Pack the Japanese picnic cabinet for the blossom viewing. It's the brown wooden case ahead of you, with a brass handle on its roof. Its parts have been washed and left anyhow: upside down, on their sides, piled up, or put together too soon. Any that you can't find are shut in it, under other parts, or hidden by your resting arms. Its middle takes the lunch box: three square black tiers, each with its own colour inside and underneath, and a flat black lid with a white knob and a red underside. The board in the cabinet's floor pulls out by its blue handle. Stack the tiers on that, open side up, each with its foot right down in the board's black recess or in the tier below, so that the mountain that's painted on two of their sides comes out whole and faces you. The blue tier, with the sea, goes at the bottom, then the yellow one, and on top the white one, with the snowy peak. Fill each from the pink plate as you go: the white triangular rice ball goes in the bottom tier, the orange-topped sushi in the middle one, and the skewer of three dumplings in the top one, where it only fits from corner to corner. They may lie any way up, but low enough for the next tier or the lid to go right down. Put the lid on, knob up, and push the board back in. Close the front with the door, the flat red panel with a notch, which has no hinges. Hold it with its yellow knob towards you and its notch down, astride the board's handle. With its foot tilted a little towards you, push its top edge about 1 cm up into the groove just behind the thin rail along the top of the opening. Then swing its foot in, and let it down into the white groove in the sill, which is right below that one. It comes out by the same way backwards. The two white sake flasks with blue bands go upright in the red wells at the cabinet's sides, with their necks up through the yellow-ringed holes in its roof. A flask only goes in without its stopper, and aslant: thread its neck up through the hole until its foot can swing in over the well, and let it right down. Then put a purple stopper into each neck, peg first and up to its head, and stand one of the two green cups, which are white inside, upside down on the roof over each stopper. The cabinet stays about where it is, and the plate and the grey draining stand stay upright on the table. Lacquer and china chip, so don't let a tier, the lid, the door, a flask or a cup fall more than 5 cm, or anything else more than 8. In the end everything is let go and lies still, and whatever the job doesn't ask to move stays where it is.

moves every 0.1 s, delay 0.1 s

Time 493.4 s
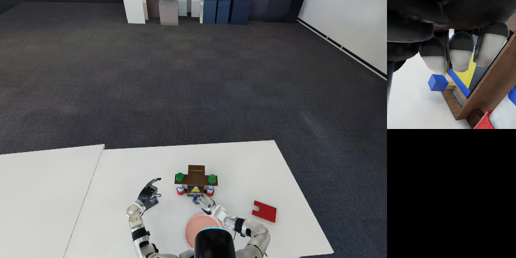C547 R520764366504594535580518442083e573721318 L465726370588457520487518597075e457735302

R541495507494526510500
R541496506494525509500
R546497504493524508500
R551497503493525507500
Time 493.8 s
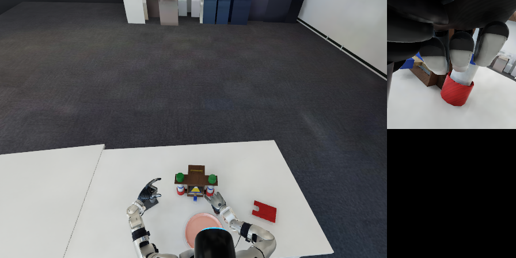C547 R534765368504597526556519419083e578722312 L465726370588457520487518597075e457735302

R557496500493526507500e516496479
R560495499494527507500e516495478
R564492497495526506500
R565489496495525505500
